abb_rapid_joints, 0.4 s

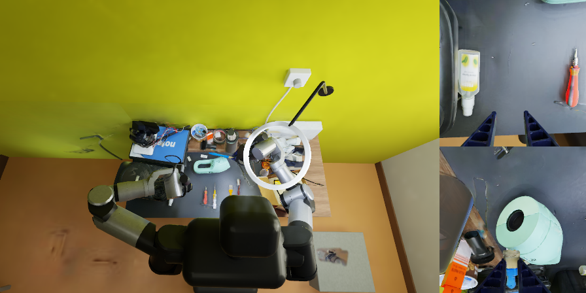R joints -50 -27 26 -82 -60 81 48, 445 -30 136, 11 42 -90, -98 20 -2, 13. L joints -63 85 -75 -137 67 69 15, 260 246 151, 14 0 -99, 0 -100 0, 29. Camera 61 57 1308, 36 -1 -93, 2 -100 1
T_ROB_R: MoveAbsJ [-49.9,-27.4,26.4,-81.6,-59.9,81.1,48.1], vmax, fine, tool0;
T_ROB_R: g_MoveTo 12.9;
T_ROB_L: MoveAbsJ [-62.8,85.1,-74.5,-137.1,66.6,68.6,15.1], vmax, fine, tool0;
T_ROB_L: g_MoveTo 28.9;

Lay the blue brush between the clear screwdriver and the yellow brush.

T_ROB_R: MoveAbsJ [-55.9,-26.8,29.4,-76.9,-65.1,88.5,34.2], vmax, fine, tool0;
T_ROB_R: g_MoveTo 0.0;
T_ROB_L: g_MoveTo 29.4;
